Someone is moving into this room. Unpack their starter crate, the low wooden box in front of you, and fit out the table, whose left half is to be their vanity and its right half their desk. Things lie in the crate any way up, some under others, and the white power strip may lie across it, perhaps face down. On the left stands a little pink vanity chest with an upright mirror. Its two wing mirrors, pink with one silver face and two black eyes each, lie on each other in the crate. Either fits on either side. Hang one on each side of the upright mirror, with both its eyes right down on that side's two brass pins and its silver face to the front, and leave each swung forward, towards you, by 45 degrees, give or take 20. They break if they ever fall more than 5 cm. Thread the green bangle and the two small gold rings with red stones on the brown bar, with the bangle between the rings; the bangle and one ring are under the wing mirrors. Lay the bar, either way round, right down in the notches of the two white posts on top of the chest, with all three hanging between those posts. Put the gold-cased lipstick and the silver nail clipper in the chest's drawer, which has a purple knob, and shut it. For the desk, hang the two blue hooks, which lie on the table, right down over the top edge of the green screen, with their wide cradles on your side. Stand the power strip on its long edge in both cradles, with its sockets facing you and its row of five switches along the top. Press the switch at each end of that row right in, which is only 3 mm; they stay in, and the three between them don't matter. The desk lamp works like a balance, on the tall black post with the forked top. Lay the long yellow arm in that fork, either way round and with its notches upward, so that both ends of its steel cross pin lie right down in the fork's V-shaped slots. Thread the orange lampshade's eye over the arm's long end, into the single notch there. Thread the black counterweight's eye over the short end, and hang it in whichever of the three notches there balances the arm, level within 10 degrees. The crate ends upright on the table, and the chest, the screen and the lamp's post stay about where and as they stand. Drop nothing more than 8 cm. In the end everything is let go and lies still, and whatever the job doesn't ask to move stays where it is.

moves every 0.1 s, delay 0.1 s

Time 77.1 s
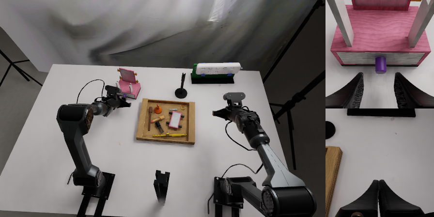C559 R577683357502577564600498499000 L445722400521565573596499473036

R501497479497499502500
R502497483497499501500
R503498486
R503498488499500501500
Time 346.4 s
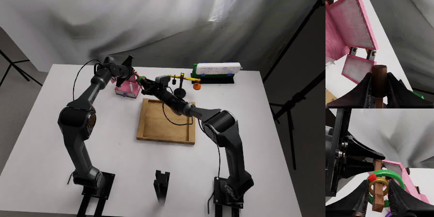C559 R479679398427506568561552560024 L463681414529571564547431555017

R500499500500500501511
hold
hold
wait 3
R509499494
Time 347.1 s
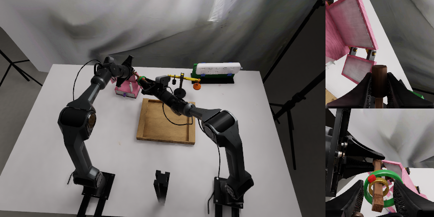C559 R479679398427506568560552560035 L463681414529571564547431555017

R516499488
R516499488
R517495489
R517492491
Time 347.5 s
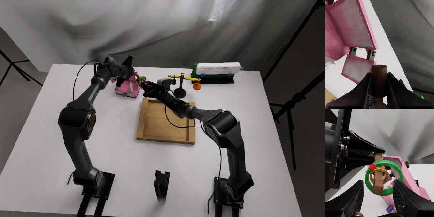C559 R481681394427506568560553560035 L463681414529571564547431555017

R516493491
R514494491
R513495492
R512495493
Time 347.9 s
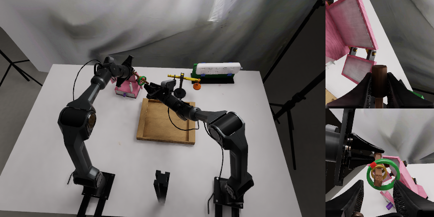C559 R485679391427505568560554560035 L463681414529571564547431555017

R511495494
R511495494
R510496494
R508496496
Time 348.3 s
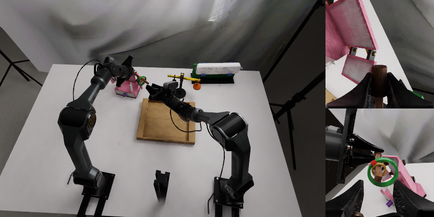C559 R487679390427505568559554559035 L463681414529571564547431555017

R505496498502500498500
R504496499502500498500
R504497499502500498500
R503499499
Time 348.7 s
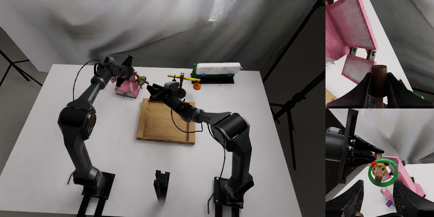C559 R488678389427505568560554560035 L463681414529571564547431555017

R502500499
hold
hold
hold
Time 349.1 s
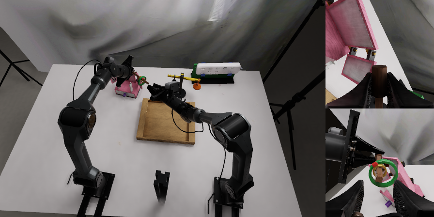C559 R489677389427505568560552560035 L463681414529571564547431555017

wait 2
R514502495497504495500 L492498500504495499490
R529503490494507490500 L484497499508490499490
R529503490494507490500 L483496500509489499490
R534502491492508490500 L480495500510488498490
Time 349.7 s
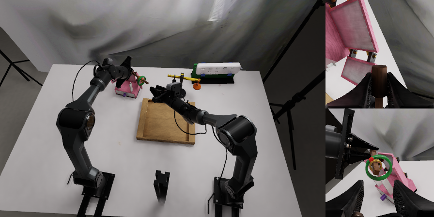C559 R493678386430512570565550557035 L461681414527568568543428555017

R537504489491509489500 L478495500510488497490
R535504489492509490500 L479496499509489497490
R536505488492509490500 L478498499509489496490
R538505487492509490500 L477499499510489495490
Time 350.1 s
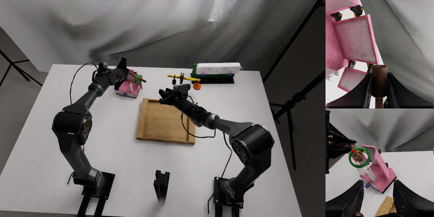C559 R505678381438526574576545547035 L456680414520560577533422553017

R538505487492508490500 L477500499510489495490
R539505486491508489500 L475501499511489495490
R540506485491508489500 L475501500512489495490
R541506484491508489500 L474501500512489495490
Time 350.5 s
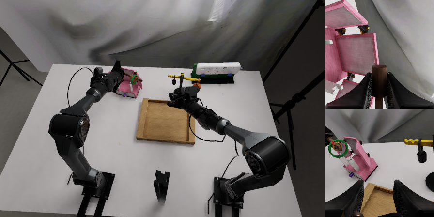C559 R517678376449539576585539537035 L449681414513551585524415548017

R542506483491507490500 L474502500512491496490
R542506483491507490500 L474503499512492497490
R542506483491507490500 L475505499513493497490
R541505483491506490500 L478508500512494497490
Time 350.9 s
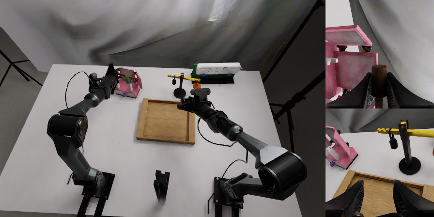C559 R531679370461552576591532526035 L441682414506540592513409539017

R541505482491506490500 L480512501512495497490
R541505481491506490500 L481515501511495497490
R540506481491506491500 L484518502510496498490
R541505480491506491500 L487520503510497498490
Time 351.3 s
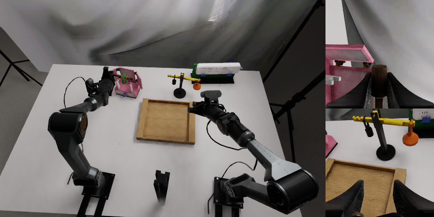C559 R545679363472562573596523517035 L435686414501527596507404527017

R540505480491505491500 L490521504510498499490
R540504479491505492500 L493523505510499499490
R539504479491505492500 L496525507510499500490
R535504480491505493500 L497524507509500500490
